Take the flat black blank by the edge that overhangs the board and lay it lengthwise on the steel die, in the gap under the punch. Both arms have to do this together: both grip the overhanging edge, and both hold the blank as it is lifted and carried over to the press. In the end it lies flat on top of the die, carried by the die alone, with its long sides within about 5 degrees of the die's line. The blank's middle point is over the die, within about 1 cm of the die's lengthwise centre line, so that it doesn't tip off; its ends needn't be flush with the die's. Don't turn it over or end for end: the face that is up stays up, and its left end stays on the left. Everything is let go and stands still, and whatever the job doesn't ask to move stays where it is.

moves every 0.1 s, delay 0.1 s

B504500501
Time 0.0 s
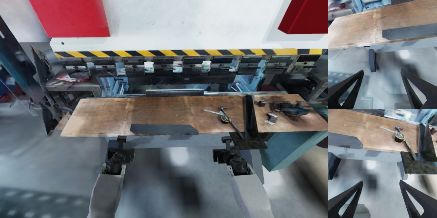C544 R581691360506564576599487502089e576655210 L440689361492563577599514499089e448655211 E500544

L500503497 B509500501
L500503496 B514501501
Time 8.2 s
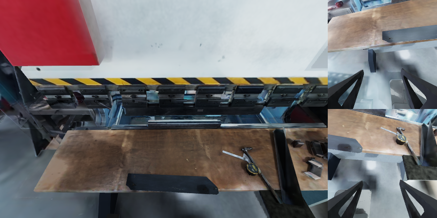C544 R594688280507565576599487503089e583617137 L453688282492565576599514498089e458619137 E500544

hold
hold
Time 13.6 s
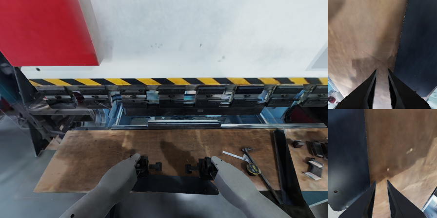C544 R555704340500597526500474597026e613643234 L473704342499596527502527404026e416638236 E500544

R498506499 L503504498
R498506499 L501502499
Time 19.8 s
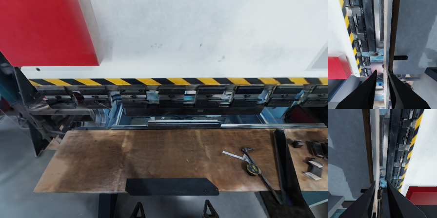C544 R554699303499501600499400501026e598639169 L474700300498501600500600499025e435636167 E500544

L498498502
L498499501
hold
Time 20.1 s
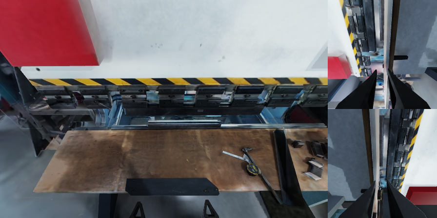C544 R554699303498501600499400501026e598639169 L473700300498501600500600499025e435636167 E500544

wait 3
R500503501 L500503501
R500506502 L500506502
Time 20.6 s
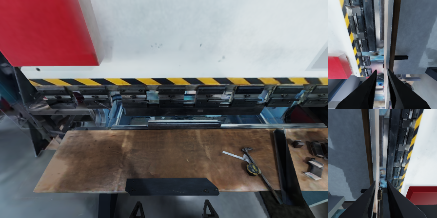C544 R553699304498500600500400500026e598639170 L473699301498501600500600499025e435636167 E500544

R500511505 L499511505
R499514507 L499513509
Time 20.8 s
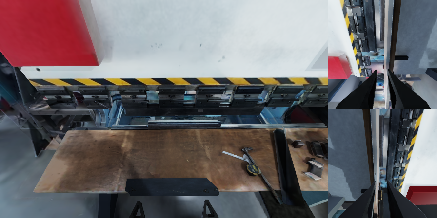C544 R553700304498500600500400500026e597639170 L473700301499500600500600500025e435637168 E500544

R499512511 L500511513
R499509514 L501506516
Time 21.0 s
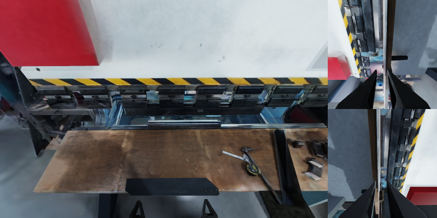C544 R553703305498500600500400500026e596640172 L473703303499501600499600499025e435638169 E500544

R499505515 L501503517
R500502515 L501501516
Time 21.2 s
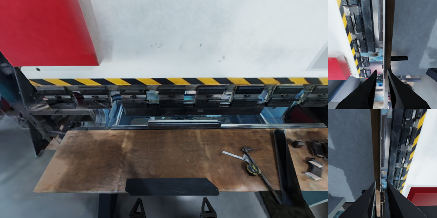C544 R553704308498500600500400500026e595642174 L472703306499500600499600500025e436639172 E500544

R500501513 L501501513e509505506
R500501511 L501501511e509504504
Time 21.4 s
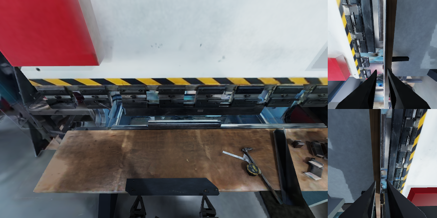C544 R553704311498499600500400499026e594643177 L472703309499500600499600500025e437640174 E500544

R500502507 L502502506
R500501504 L502502504
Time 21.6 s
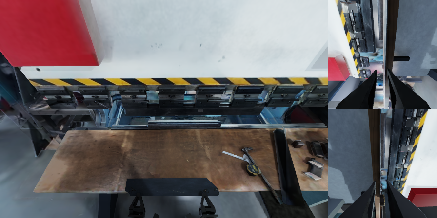C544 R553704313498499600500400499026e594643178 L471703311498499600499600501025e438641174 E500544

R500501501 L502502502
R501502500e495500498 L502502500
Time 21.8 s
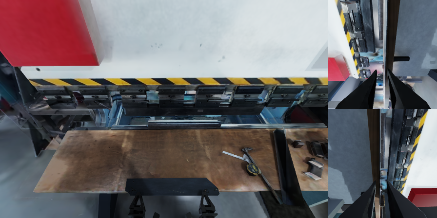C544 R553704313498499600500400499026e594644178 L471703312498499600499600501025e438641175 E500544

Re495500498 L502501500
R500502499 L502501499
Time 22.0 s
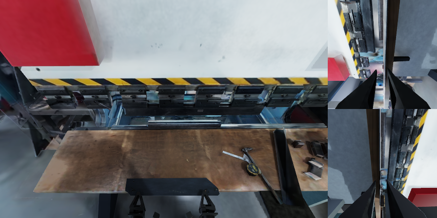C544 R554704314499499600500400499026e593644179 L471703312498499600499600501025e439641175 E500544

R499501499 L502501499
hold
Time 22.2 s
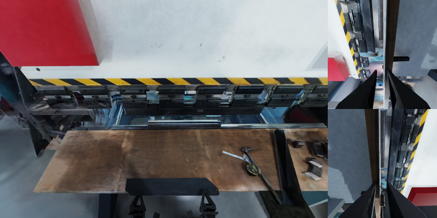C544 R554704315500499600500400499026e593644179 L471703312498500600500600500025e439641175 E500544

hold
hold
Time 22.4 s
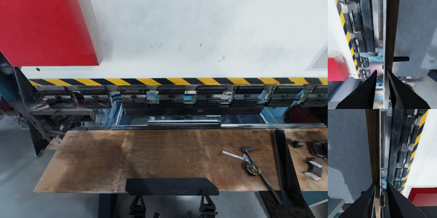C544 R554704315499499600500400499026e593644179 L472703312498500600500600500025e439642175 E500544

hold
R500502499500501499474 L500503500500500500474
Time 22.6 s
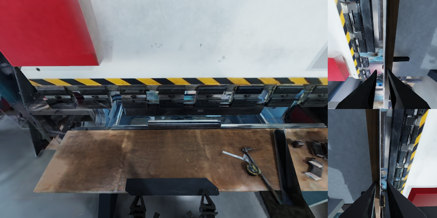C544 R554704315499499600500400499026e593644179 L472703312498500600500600500025e439642175 E500544

R500503499500501500474 L500506500500500500474
R500503499500501500487 L500504501500500500488
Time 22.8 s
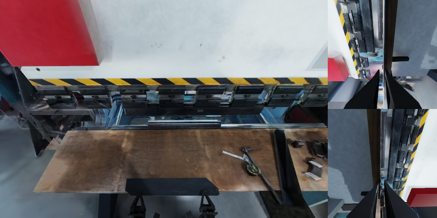C544 R554704314499500600500400500008e592644179 L472704312498500600500600500007e439642175 E500544

hold
hold
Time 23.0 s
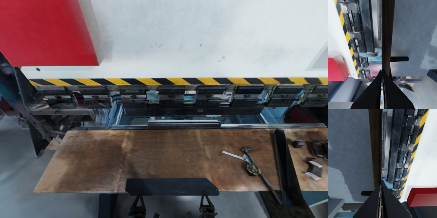C544 R553705314499499600500400499002e592644178 L472705312498500600500600500002e439642175 E500544

hold
R500496500 L500496500
R500492499 L500492499
R500481498 L500483498
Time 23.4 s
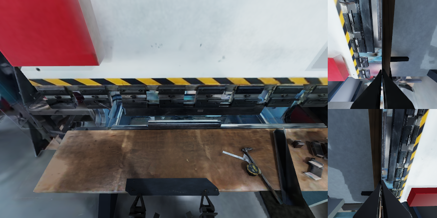C544 R554705314499500600500400500002e592644178 L472705312498500600500600500003e439642175 E500544

R501472497499500500499 L501472498
R502459503 L502458504501500500498
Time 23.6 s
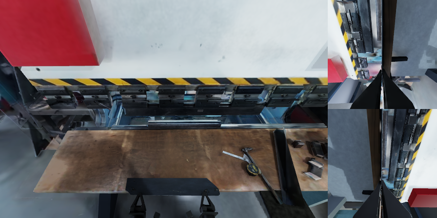C544 R554703314500503600500400503002e593643177 L472703312498503600500600497003e438641174 E500544

R503451510 L503450510
R507451525 L508452524
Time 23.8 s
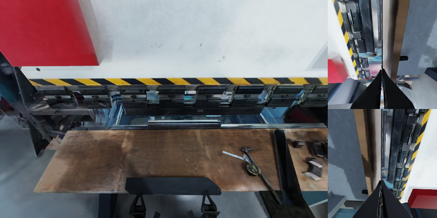C544 R554698313500506600500400506002e596641174 L473698311498506600500600494003e436639172 E500544

R510452540503499500499 L512454539503501499498
R514462552 L515464552
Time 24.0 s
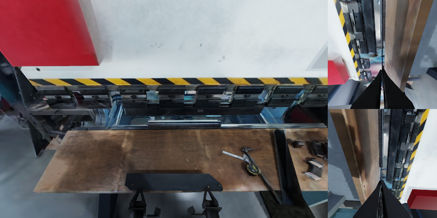C544 R555691317500507600500400507002e599641175 L474691315498507600500600493003e434639173 E500544

R516467558504499499499 L517468558504500500498
R516477561503499500499 L518478560503500500498
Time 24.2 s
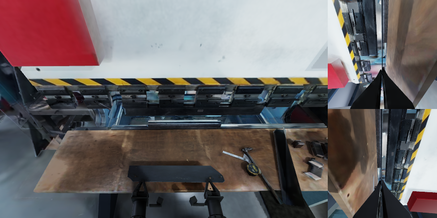C544 R558686327500508600500400508002e601643181 L477686325498507600500600493003e434642179 E500544

R516483561503499500499 L517484560
R517488561 L518488560
